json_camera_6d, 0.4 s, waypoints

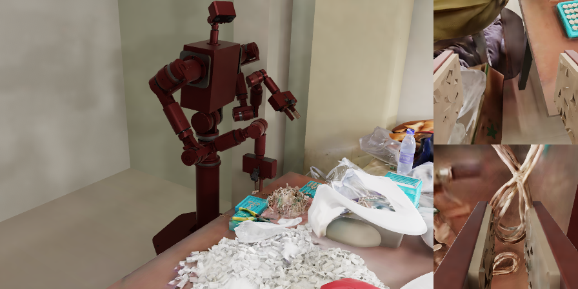R 181 188 1851, 0 94 34, -81 -19 55, 11. L 389 -139 2141, 53 79 -30, -73 24 -64, 37. Base. Head -34 57. Camera 863, 0 -94 -34
{"right": {"position": [0.181, 0.188, 1.851], "rotation": [-0.580, 0.275, -0.766, -0.814, -0.192, 0.548], "gripper": 0.011}, "left": {"position": [0.389, -0.139, 2.141], "rotation": [0.439, -0.561, -0.702, -0.728, 0.237, -0.643], "gripper": 0.037}, "base": [0.000, 0.000, 0.000], "head": [-0.594, 1.000]}

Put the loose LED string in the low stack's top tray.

{"right": {"position": [0.164, 0.200, 1.815], "rotation": [-0.515, 0.297, -0.805, -0.857, -0.168, 0.486], "gripper": 0.000}, "left": {"position": [0.389, -0.139, 2.141], "rotation": [0.439, -0.561, -0.702, -0.727, 0.237, -0.644], "gripper": 0.036}, "base": [0.000, 0.000, 0.002], "head": [-0.593, 1.000]}
